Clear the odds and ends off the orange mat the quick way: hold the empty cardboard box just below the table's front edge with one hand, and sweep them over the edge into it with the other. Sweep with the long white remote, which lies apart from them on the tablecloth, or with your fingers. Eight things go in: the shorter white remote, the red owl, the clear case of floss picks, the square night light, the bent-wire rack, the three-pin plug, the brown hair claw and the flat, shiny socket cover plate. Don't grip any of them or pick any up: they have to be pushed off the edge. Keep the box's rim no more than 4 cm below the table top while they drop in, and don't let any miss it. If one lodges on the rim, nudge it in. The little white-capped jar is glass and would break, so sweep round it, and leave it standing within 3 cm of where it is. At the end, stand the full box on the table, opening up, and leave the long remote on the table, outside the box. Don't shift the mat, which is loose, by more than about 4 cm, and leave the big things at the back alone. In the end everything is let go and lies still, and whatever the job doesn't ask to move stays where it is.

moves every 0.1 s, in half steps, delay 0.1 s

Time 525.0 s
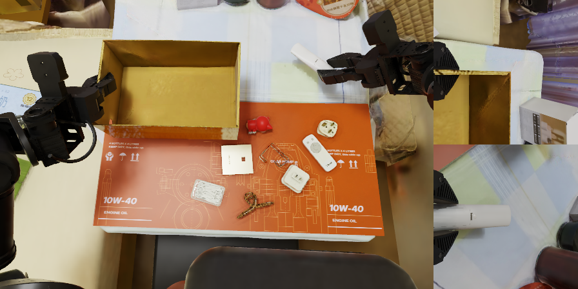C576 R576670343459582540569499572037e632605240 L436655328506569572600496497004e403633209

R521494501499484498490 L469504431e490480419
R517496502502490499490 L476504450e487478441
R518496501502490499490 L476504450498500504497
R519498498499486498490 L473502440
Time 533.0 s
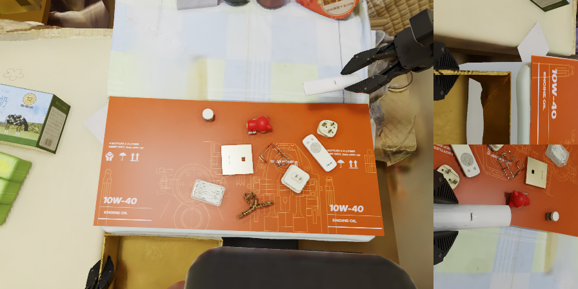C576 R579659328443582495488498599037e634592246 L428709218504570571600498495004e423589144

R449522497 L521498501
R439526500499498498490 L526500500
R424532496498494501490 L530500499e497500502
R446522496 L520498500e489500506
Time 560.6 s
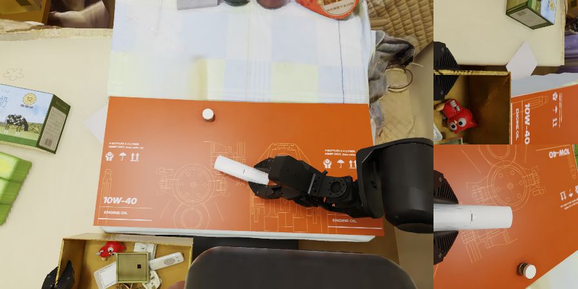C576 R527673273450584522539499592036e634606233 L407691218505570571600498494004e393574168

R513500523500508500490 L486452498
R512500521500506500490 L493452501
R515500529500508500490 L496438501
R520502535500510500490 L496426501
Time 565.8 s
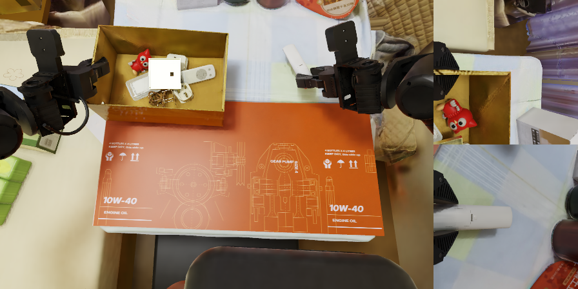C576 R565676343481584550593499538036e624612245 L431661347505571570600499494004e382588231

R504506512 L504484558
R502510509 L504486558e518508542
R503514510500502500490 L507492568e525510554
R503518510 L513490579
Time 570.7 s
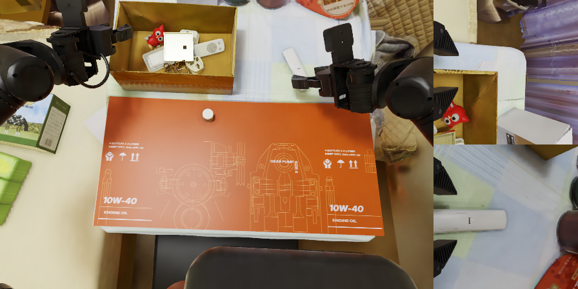C576 R566677344483584551594499534061e623613246 L437659370504571570600499496043e392596250

R502444496 L497450492
R502478503 L497482500
L498504497
L496506495
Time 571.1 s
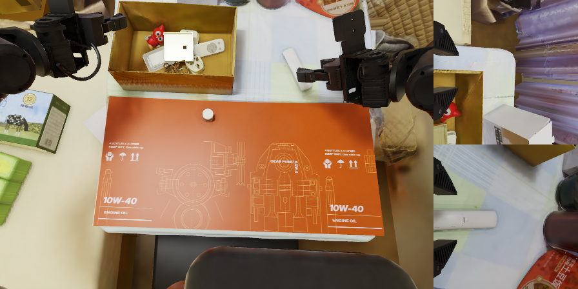C576 R567670344482583552594499534061e624611246 L437652369504570571600499496043e390593249

L496506495
L498506497
L496504498
L495504496
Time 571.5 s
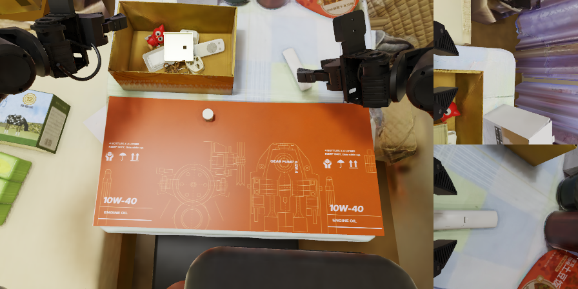C576 R567670344483584552594499534061e624611246 L437652369504570571600499496043e390593249

L495506496
L495506496
L495506496
L496506498
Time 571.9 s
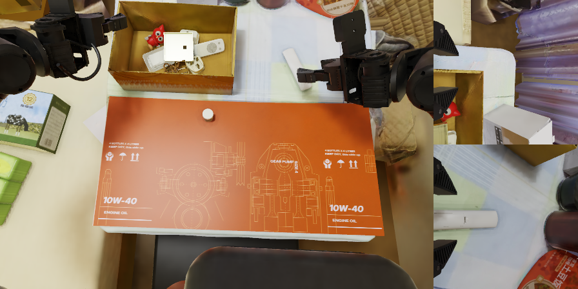C576 R567670344483584552594499534061e624611246 L437652369504570571600499496043e390593249

L496504498
L496504498
L498504497
L498504497
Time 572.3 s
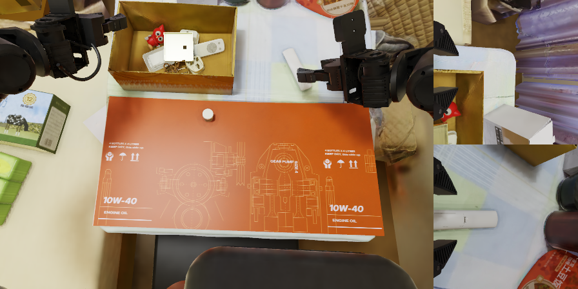C576 R567670344483584552594499534061e624611246 L437652369504570571600499496043e390593249

L496504498
L496504498
L498504497
L498504497
L496504498
L496504498
L496504498
L498504497
L499504498
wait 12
done
